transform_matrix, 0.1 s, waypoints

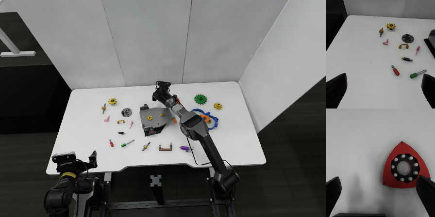R 527 -55 65, 50 -14 -85, -22 -97 3, 99. L 109 317 235, 83 7 -55, 10 -100 2, 99. Camera -154 -43 970, 56 1 -83, -2 -100 -2
right matrix: 0.837 -0.222 0.500 0.527 -0.175 -0.975 -0.141 -0.055 0.518 0.031 -0.855 0.065; gripper: 0.099
left matrix: 0.547 0.096 0.832 0.109 0.067 -0.995 0.071 0.317 0.834 0.017 -0.551 0.235; gripper: 0.099

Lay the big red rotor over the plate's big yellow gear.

right matrix: 0.898 0.233 0.373 0.522 0.228 -0.972 0.058 -0.089 0.376 0.033 -0.926 0.070
left matrix: 0.547 0.096 0.832 0.109 0.067 -0.995 0.071 0.317 0.835 0.017 -0.551 0.235
